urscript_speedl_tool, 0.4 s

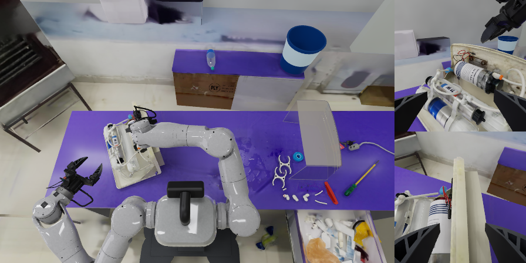R -277 1008 573, -26 73 63, 93 0 38, 53. L -478 1009 365, 39 26 88, 91 1 -40, 90. Camera 1304, 0 89 46, 100 -1 0

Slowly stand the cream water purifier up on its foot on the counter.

speedl(in_tool([-0.002, -0.013, 0.004, 0.00, 0.00, 0.00]), a=5) # right
rq_move(107) # right
speedl(in_tool([0.000, 0.000, 0.000, 0.00, 0.00, 0.00]), a=5) # left
rq_move(0) # left
